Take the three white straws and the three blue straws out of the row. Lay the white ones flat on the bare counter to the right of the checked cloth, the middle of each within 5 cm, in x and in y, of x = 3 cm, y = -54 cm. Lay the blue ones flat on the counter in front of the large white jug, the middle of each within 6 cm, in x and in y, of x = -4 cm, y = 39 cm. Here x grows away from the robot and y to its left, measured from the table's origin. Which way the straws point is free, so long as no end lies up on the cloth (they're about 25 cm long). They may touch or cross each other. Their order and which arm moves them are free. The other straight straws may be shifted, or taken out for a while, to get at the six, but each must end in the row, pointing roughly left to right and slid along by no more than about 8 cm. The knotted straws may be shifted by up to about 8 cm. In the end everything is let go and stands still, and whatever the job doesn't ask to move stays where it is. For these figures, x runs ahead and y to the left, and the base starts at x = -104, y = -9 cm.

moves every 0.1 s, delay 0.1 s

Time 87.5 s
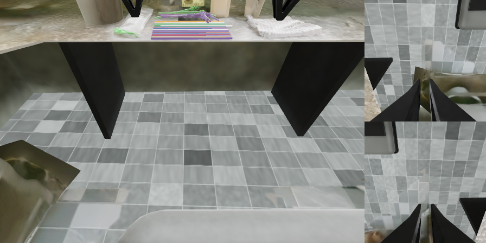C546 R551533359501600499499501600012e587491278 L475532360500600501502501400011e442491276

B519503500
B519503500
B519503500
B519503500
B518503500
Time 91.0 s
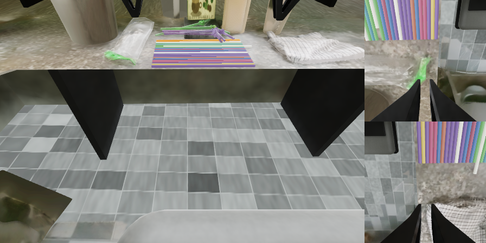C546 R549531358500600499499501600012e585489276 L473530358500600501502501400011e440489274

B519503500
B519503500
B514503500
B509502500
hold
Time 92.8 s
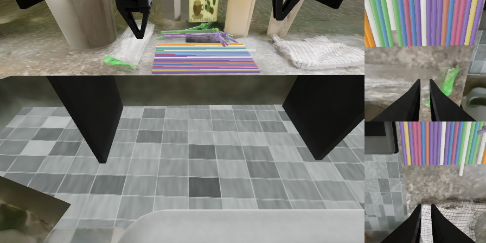C545 R549530359500600499500501600012e584487277 L473542365500600499501499400011e442490281

L501510507e508498503
L503505503
L505500503
L505503503
L504505502
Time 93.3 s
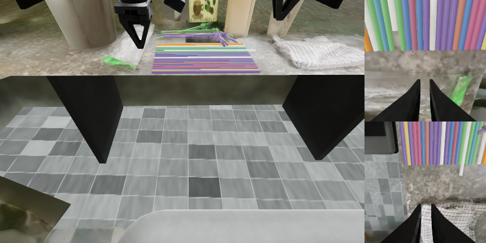C545 R549530359500600499500501600012e584487277 L472549368499600499502499400011e444491283

L504503501
L504503501e506496499
L503504502e507496499
L503503503
L503499503
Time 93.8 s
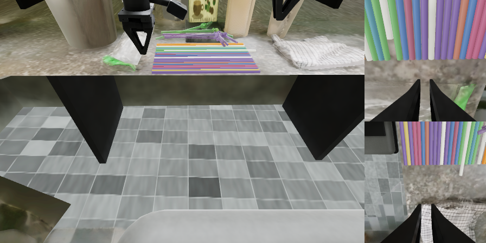C545 R549530359500600499500501600012e584487277 L473552367499600498502498400011e445491283

L503499502
L503499502
L502498503
L502498502
L502498502
L502498502
L502498502
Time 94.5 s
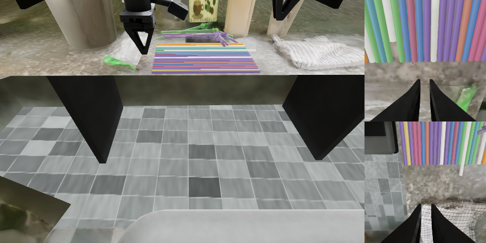C545 R549530359500600499500501600012e584487277 L474552368499600499502499400011e445491283

L502499501
L501499501
hold
hold
L502502500
L504505501
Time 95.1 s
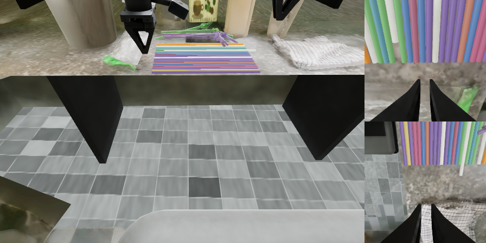C545 R549530359500600499500501600012e584487277 L474552368499600500502500400011e445491283

L505507501
L503506500
L503506499
L503508500
L502507500
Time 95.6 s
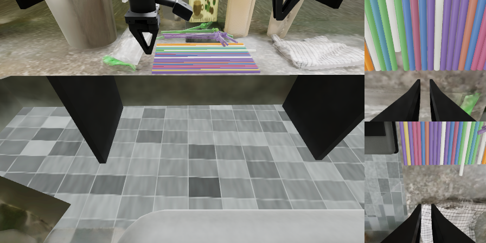C545 R549530359500600499500501600012e584487277 L476553369499600502501502400011e446491284

L501506499
L501505499
L501504499
L500504500
L499504500
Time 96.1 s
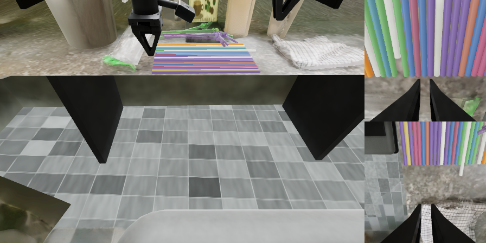C545 R549530359500600499500501600012e584487277 L478554369499600502501502400011e446491284

L499504500
L498504500
L499503500
hold
hold
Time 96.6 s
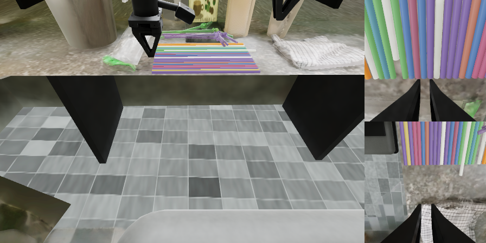C545 R549530359500600499500501600012e584487277 L478555368499600501501501400011e446492285

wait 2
L501501501500499499500
hold
L502501500
L511499500
L518498500
L518499500
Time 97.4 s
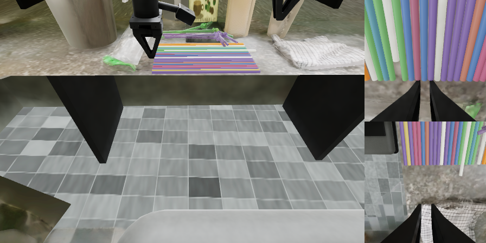C545 R549530359500600499500501600012e584487277 L478555369499600501504501400011e447492285

L513500500
L509500500
L505500500500501500495
L504500500500501500495
L503500499
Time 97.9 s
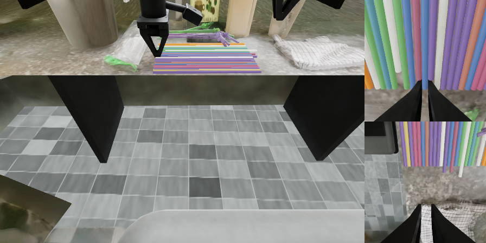C545 R549530359500600499500501600012e584487277 L482555369499600501503501400005e449492286

L503500499
L503500499
L503500499
L502498499
L502496499
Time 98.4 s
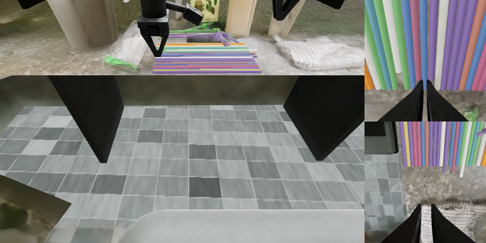C545 R549530359500600499500501600012e584487277 L482555369499600501503501400004e449492287

L500492500
L498489500
L495485500e504493494
L493480501e505491492
L494485501
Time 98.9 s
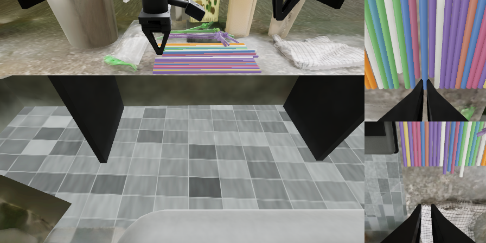C545 R549530359500600499500501600012e584487277 L483552369500600501502501400004e450491286

L496495500
L496499500
L496499500
L496499500
L496499500
L496499500
L497499500
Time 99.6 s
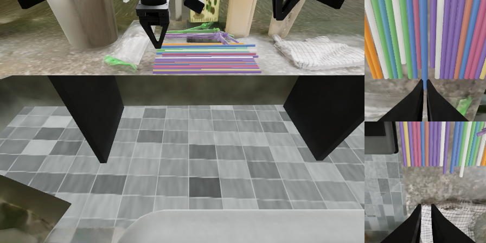C545 R549530359500600499500501600012e584487277 L482549369500600501502501400004e450489285

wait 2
R501501500 L496499497
R501502501 L492498494500499500500
R501503502 L482494488500498500500
R501504502e491494497 L476492483500497499500
R502505503e490493496 L470490481501496499500
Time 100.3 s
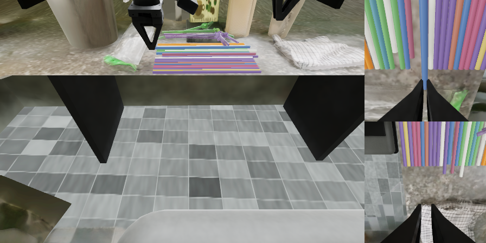C545 R549531359500600499500501600012e584487277 L477549366499600500503500400004e448488281

R502503503 L469490481501496500500
R498499503 L472491482
R500503504 L471492485500498499500
R502505504e493497500 L467493487500497499500
R503506504e492496499 L464494488501496500500
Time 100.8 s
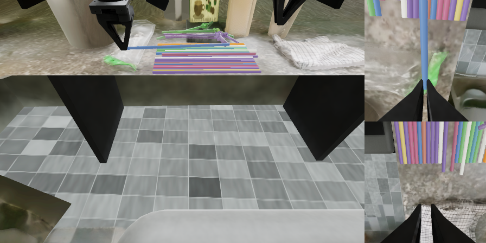C545 R551533360500600499500501600012e582486276 L462545357500600500508500400004e440486270

R502504502 L479496492
R499502503 L479497497502498500500
R501505505 L472498498502498501500
R503508505 L462499497503497501500
R502505504e494498501 L473499498503497500500
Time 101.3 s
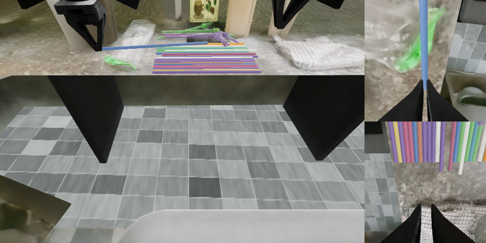C545 R552535361501600499500501600012e580486276 L449545354500600502512502401004e435487264

R502506504e493498501 L475498500503498500500
R503507505 L470499501504498501500e497501491
R502507506 L463500501505497501500e495502490
R502506504 L474498501504497500500
R503508504 L476497501504498500500
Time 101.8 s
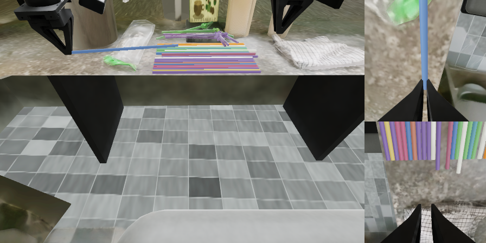C545 R554539363500600499500501600012e579486277 L432546352499600505517505402004e432488259

R504509506500499500500 L471498502504498501500
R506512507e496501504 L463498502505497501500
R504509505e494499502 L474500501504497500500
R500509502 L475502501504497500500
R497508503 L469501502504498501500
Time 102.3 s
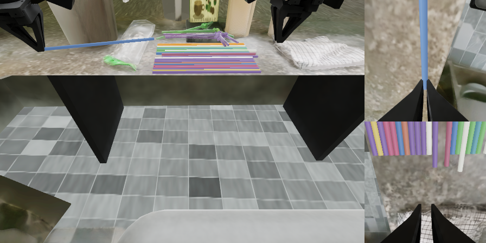C545 R557544365501600498501502600012e579487278 L419544352498599511521511403004e429490255

R498512503 L462501502504497501500
R498509502 L473501501503497501500
R498508501 L476500502504498501500
R497507500 L471500503505499501500
R497508499 L463501502505497501500
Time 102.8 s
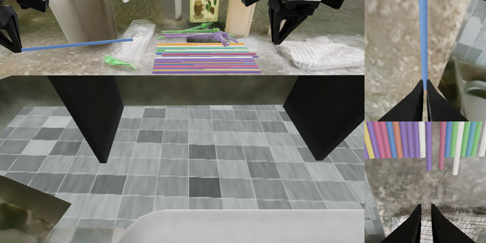C545 R557546367500600500500500600012e578487279 L405544352496599515523516404004e427492255

R498507499 L473502500503497501500
R497507499 L475503502503498501500
R497507499e495498500 L471503505505499501500
R497508499e494498500 L463505505505498501500
R497504500 L477506502
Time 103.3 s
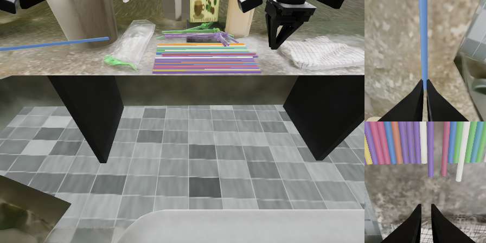C545 R556550366500600498500502600012e578488280 L390545353494598521526522406004e425494256

R499500502 L479508502
R499500501 L478509505
R498501501 L476511505
R498501500 L482511505
R498502500 L488507506
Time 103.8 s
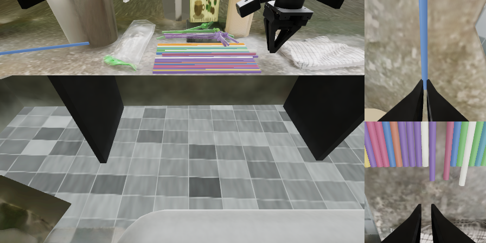C545 R556551366500600498500502600012e577488280 L377549352494597522528523407004e423497261

R498501500 L494504505
R498501500 L498506504
R498502500 L499507504
R498502501 L500509504
L500509503
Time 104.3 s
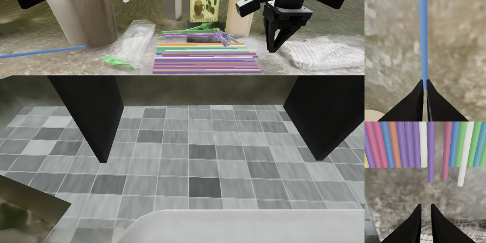C545 R556551367500600499500501600012e577488280 L375551353494597522528523407004e423498263

L499508502
R499501500 L500509503
R499501500e495497499 L500508503
R499501500e495497499 L500505502
L501502502
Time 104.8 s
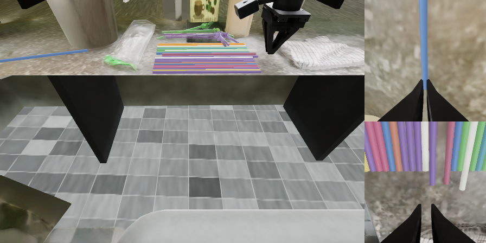C545 R555552366500600498500502600012e577487280 L375554354494597523527524407004e423499264

R500498501 L501502502
L501502502
L500501502
hold
hold
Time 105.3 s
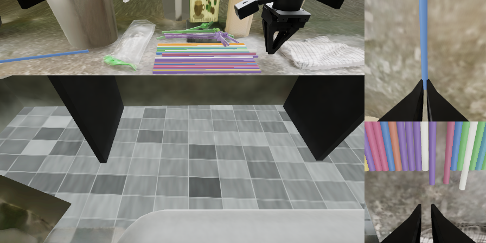C545 R555552366500600499500501600012e576487280 L375554355494597523527524407004e423499264

hold
hold
hold
hold
hold
R497505499500499499500 L500500500501500500508
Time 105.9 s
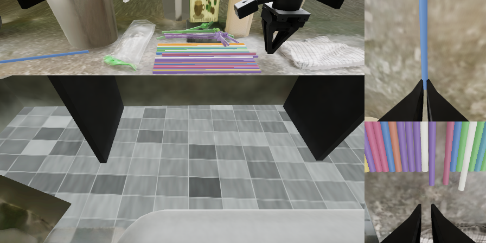C545 R555552366500600499500501600012e576487280 L375554355494597523527524407004e423499264

R494510499 L500500500501500500508
R493511498 L500498499500500500505
R492510497 L500496500
R494507497 L502490499
R495505498 L504485499
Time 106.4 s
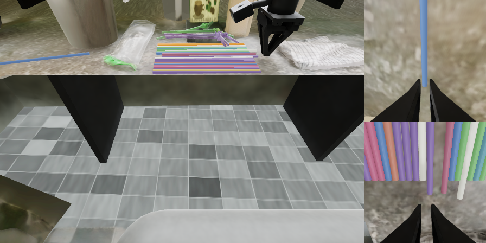C545 R553554367501600501498499600012e575487280 L375554355494597524527525407010e423499263

R496504498 L511481494
R495504498 L519479491
R487503498 L524481488
R480502498 L523483486
R484502498 L514488491
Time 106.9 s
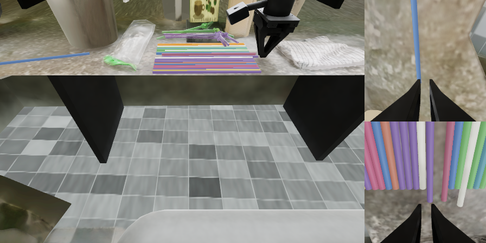C545 R550555367501600500499500600012e574487281 L382547352493597524526525407010e423496257

R482501498 L505493496
R481500498 L501498498
R483500498 L500499497
R489500498 L500499498
R495500499 L500499498
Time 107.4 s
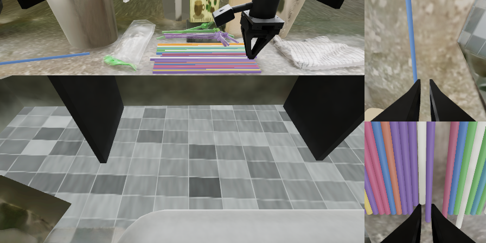C545 R543555366501600499499501600012e571487283 L385545350493597524526525407010e424495254

R496500499500499501495
R496500499500499501495
R497500499
R497500499
R498500499
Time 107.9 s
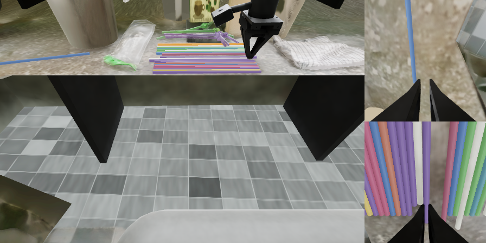C545 R542555367501600500499501600004e571487283 L385545350493597524526525407010e424495254

R498500499
R499498499
R499497499
R501494499
R502492499
R502492500
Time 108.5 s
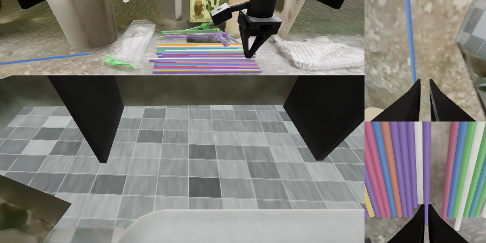C545 R541555366501600500498500600004e570487283 L385545350493597524526525407010e424495254

R503492500
R504492499
R505490500
R506490500
R505493500
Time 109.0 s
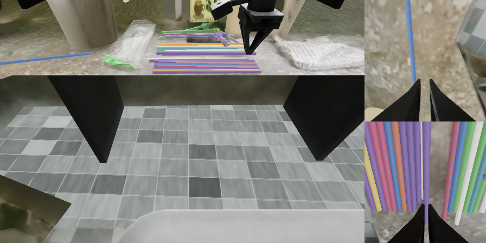C545 R541552366500600499497501600004e570486282 L385545350493597524526525407010e424495254

R504495501
R504497501
R504498501
R503498500
R503498500
R503498501
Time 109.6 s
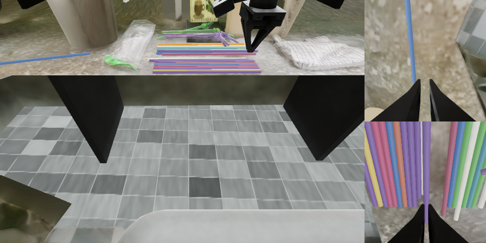C545 R542551366500600499497501600004e570486282 L385545350493597524526525407010e424495254

R502499501
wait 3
R499503502
R499507504
R498509507
R498512508
